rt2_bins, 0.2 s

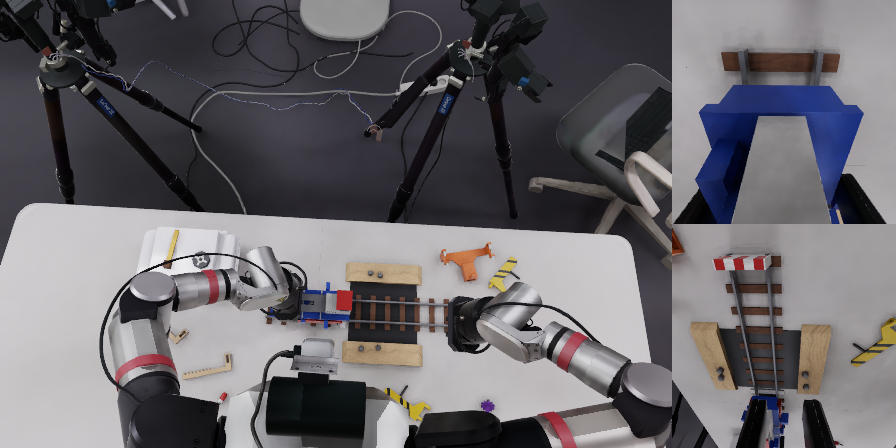R 262 -278 195, 7 24 -97, -100 2 -7, 23. L 329 96 72, 0 -16 -99, 100 0 0, 76. Camera 46 -34 1358, 37 2 -93, 5 -100 -1

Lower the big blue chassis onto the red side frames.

0 128 128 128 128 128 128 184 128 128 126 128 128 128 154
